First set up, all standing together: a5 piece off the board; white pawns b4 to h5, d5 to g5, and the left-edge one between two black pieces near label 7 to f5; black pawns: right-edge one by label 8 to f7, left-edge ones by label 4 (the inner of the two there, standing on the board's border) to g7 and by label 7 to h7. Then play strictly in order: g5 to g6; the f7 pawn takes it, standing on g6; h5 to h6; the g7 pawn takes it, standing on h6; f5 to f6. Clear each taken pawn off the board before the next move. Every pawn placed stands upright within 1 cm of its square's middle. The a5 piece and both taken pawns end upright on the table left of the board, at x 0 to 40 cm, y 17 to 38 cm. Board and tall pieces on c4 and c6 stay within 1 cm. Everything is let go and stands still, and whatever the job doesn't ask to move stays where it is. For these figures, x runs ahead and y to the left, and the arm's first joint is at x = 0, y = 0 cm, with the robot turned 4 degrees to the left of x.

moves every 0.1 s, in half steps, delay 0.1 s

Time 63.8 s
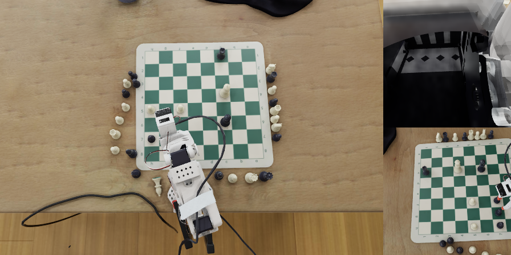C578 R492664279488590542597502523023

R522526507502520500500
R510524504502508500500
R504520500
R500516500
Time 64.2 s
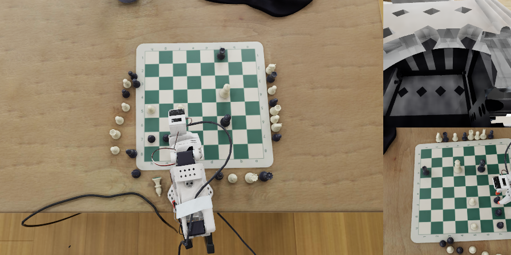C578 R495669279492590543599502514023

R500512500
R500506500
hold
hold
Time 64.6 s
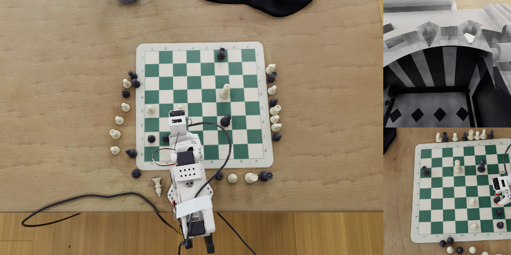C578 R495670279492590543599502514023

hold
R500500500500500500484
R500500500500500500484
R500500500500500500490
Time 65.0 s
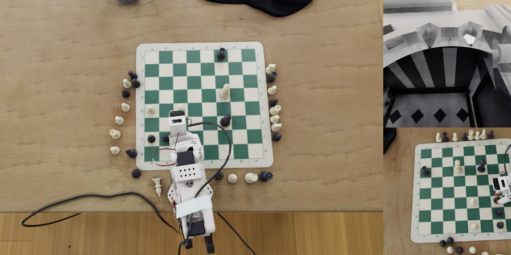C578 R495670279492590543599502514010

hold
hold
hold
R492486504500494500504
R484472510500486500500
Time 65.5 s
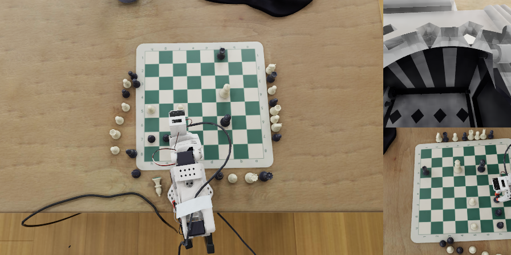C578 R495670279493590542599502514010

R463478527498476500500
R447490541498468500500
R453504529496474498500
R463508523496482500500
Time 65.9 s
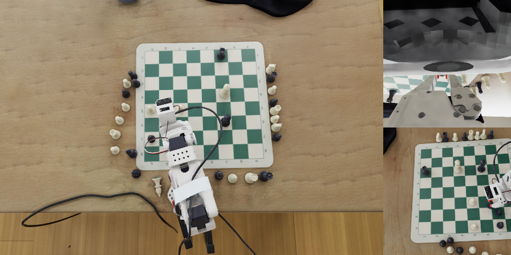C578 R487667286486590541595502530010

R480516509496490498500
R492522498494494498500
R496516496
R496514494
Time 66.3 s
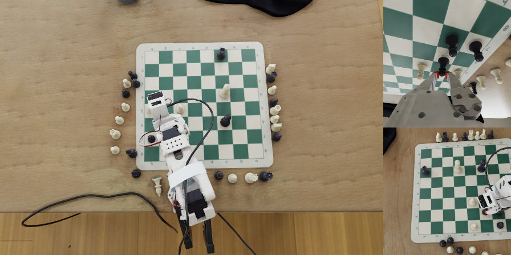C578 R484669288484590540594502534010

R496508496
R498504496
R498502498
R496502498
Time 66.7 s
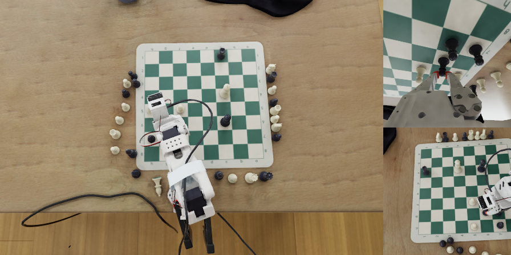C578 R484670288484591539594502534010

R496502498
R498502498
R498502498
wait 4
R504498500500504500514
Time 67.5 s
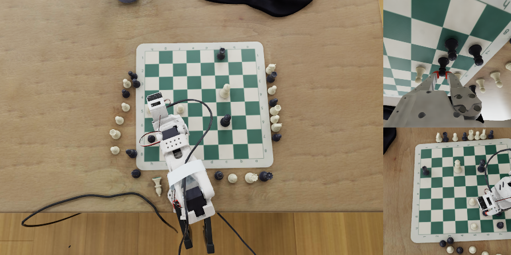C578 R484670288484591539594502535010

R508496502500506500514
R504478506504504502510
R500458508508504504500
R479458525520496509500
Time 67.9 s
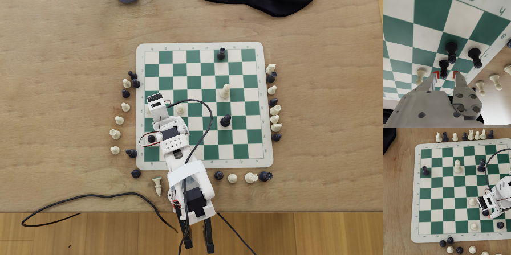C578 R484668287485591538594501535023

R461468539526488511500
R463482533520488509500
R471492525512492506500
R486494514506498504500
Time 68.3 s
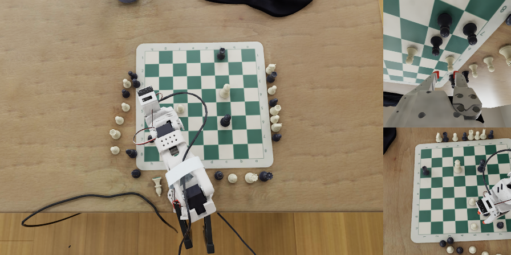C578 R478664293476585547591502542023

R496494506
R498492506
R498492506
R500494506
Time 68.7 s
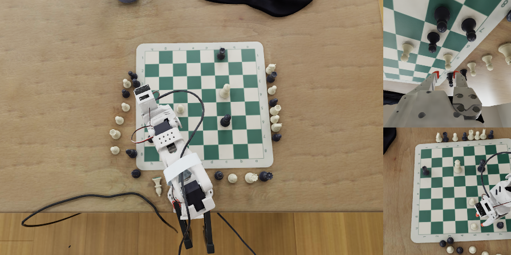C578 R477664293476585547590502543023

R500494504
R500494504
R500496504
hold
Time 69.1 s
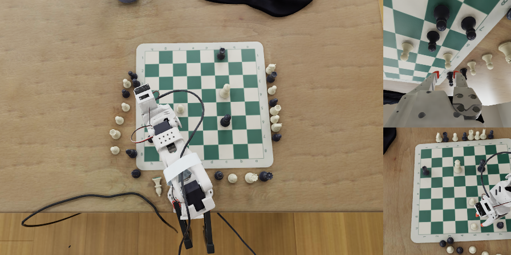C578 R477664294476585548591502542023

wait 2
R490502508492496496500
R480506515482494490500
R484522512480494489500
R488532508484496492500
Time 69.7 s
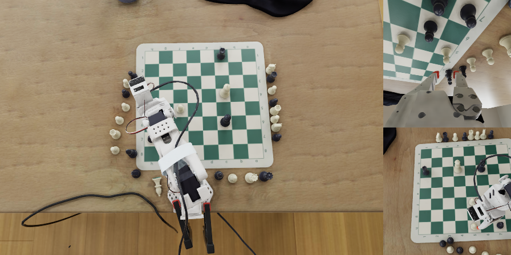C578 R474665297478588541590502544023

R496532498490498494500
R500528494494498496500
R502520492
R502518490
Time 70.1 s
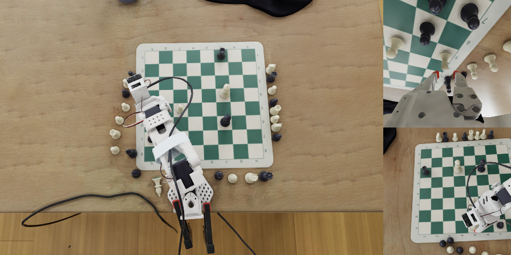C578 R474669298479590538590502544023

R502512494
R502508494
R500506494
R500506494
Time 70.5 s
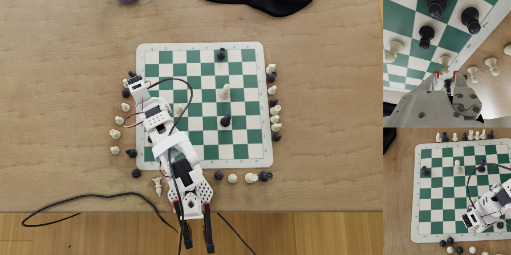C578 R474670298480590538590502544023

R502506494
R502506494
R500504496
hold
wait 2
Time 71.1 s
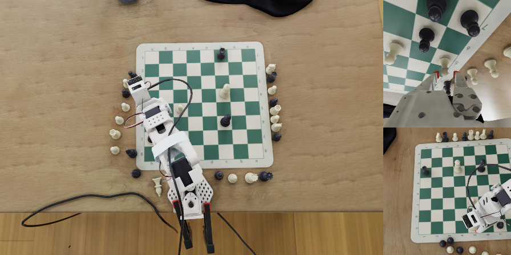C578 R474670297480591537590502544023

hold
R500500498500500500484
R500500500500500500484
R500500500500500500490
hold
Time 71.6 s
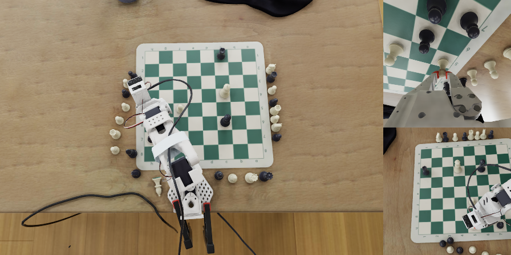C578 R474671297480591537589502545010

hold
hold
R500500500500500500504
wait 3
R500484490502498500500
R503468478502496500500
R503478460502490500500
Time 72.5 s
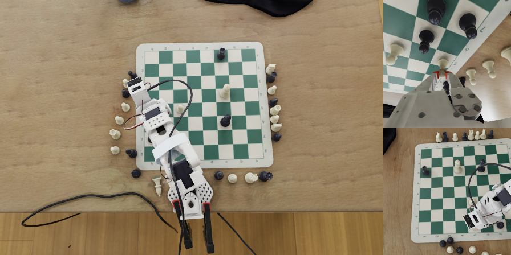C578 R474668295479591537589502546010

R503496448502486500500
R501508464502490500500
R498512488504494502500
R500514494
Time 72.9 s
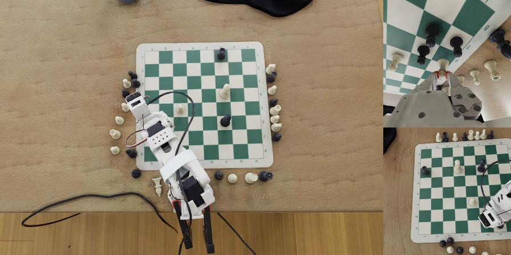C578 R474669287477591535585502552010

R500514496498500500500
R500508498
hold
hold
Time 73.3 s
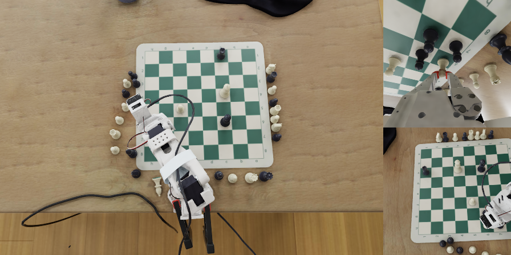C578 R474670287476591535585502552010

hold
R504498502500502500514
R508496506500504500514
R506478508504504502510
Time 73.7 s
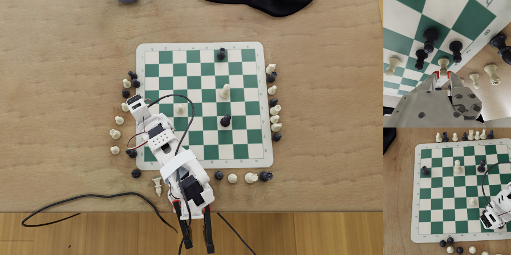C578 R474670287477591535585502552021

R500460508508502506500
R496460508520500513500
R494470504528498517500
R496486500518498510500
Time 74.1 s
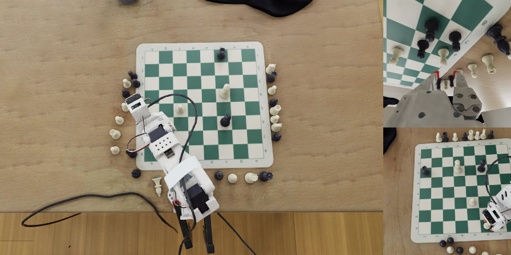C578 R474664287471585543585502553023

R500494502506500504500
hold
hold
R504510502488502492500
R506520504474504483500
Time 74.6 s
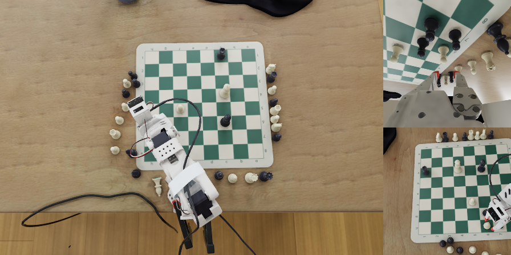C578 R474665287471586543585502553023

R504526502480504487500
R504528500492500496500
R504520500
R504516498
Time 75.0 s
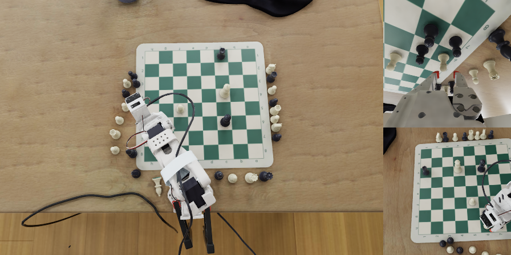C578 R474669287476590536585502553023

R502508500
R504504500
hold
hold
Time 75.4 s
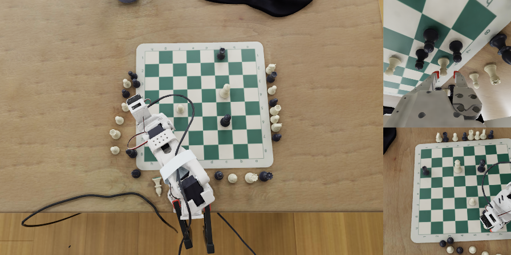C578 R474670287476591535585502553023

hold
R502502502500502500483
R502500500500502500483
R502500500500502500491
hold
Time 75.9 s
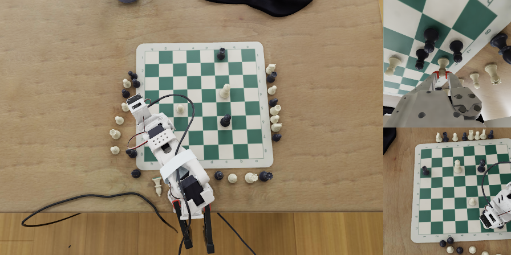C578 R474670287476590536585502552010

hold
hold
R496476502502498500500
R490452502504496502500
R462436515504488504500
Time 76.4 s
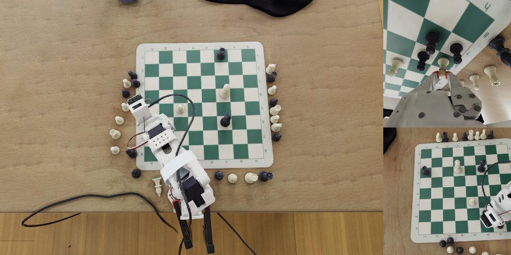C578 R475667287478591534585502552010

R437432522502478502500
R409460528500472500500
R389484533500470500500
R399516527500476500500
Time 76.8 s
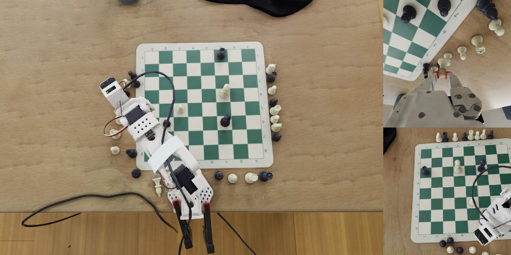C578 R458657294471590531576502565010

R415536524502482502500
R452550511500490500500
R480556497498494498500
R492542494
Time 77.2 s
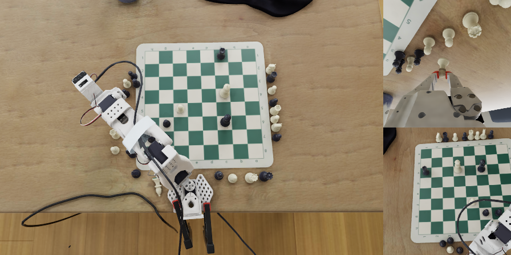C578 R448666298469590530571502570010

R496530492
R494516494
R496514494
R494506496
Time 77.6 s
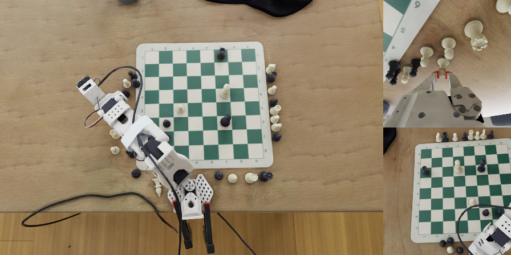C578 R448671297469591529571502570010

R494502494
R494502494
R494502496
R494500494
R494500494
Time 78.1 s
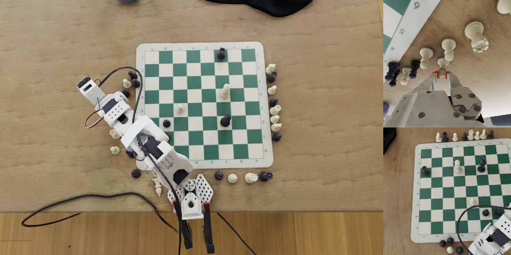C578 R448671297469591529571502571010

R496502496
hold
hold
hold
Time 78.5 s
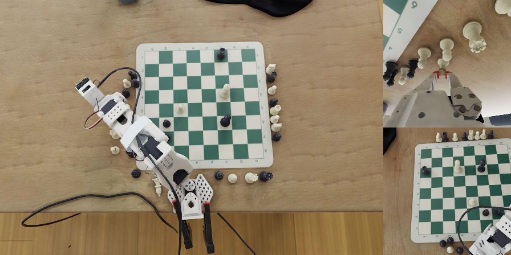C578 R447671297469591529570502571010

R504498504500502500514
R508496508500506500514
R508472506502504502510
R506448504504504504500
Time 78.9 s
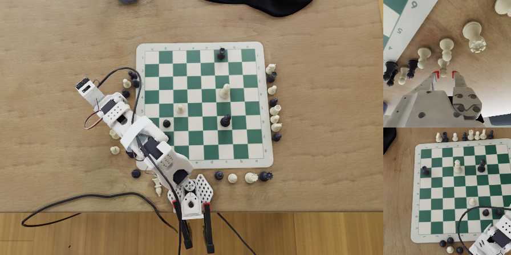C578 R448670296470591528570502571023

R541454481504508504500
R577472456502512502500
R600486443500518502500
R606490441502522502500
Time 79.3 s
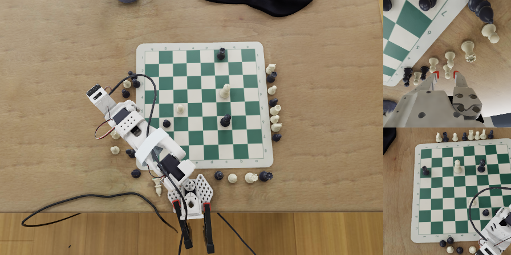C578 R462665287472592528574502567023

R595494449502522502500
R581494456504524502500
R557494472504522504500
R538496483506518504500
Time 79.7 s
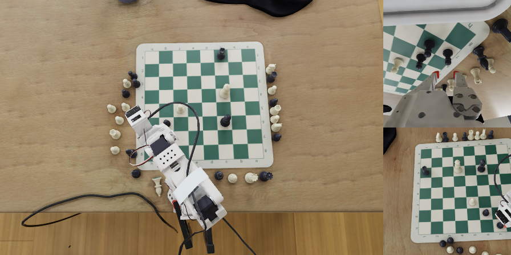C578 R479664277476591533583502556023

R520496493504510502500
R506496502504506502500
R502498502
R502498502
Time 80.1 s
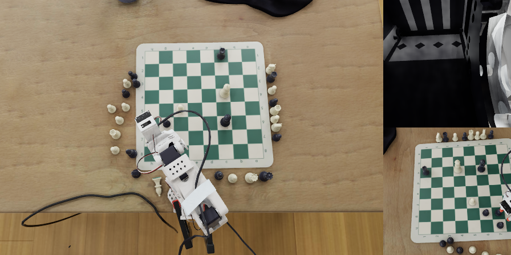C578 R481664276476591534585502553023

R504498502
R504498502
hold
hold
hold
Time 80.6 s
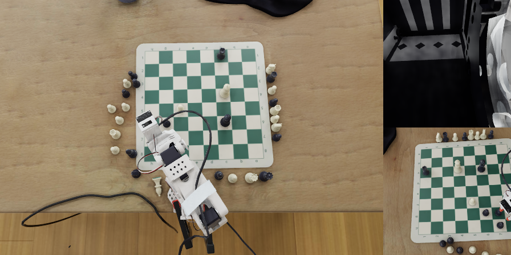C578 R481664276476591535585502552023

R510500510502510500500
R520502519504522502500
R516516512502516500500
R508528506502508500500
R504526500500502500500
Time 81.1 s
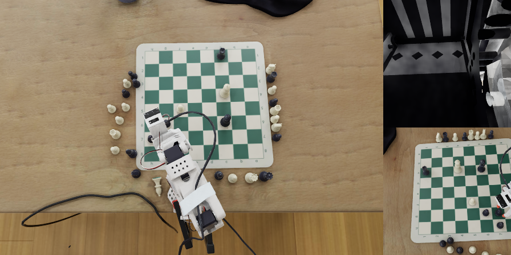C578 R484667278480591537590502543023

R502520498498500498500
R500514500
R500510502
R500506500
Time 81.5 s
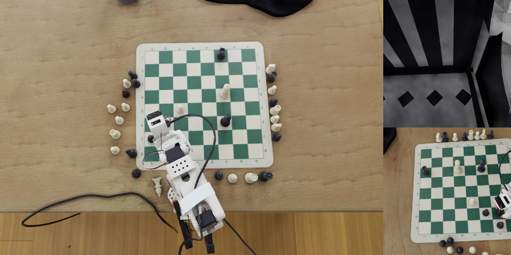C578 R484670278480590538591502542023

hold
hold
hold
R500500500500500500483
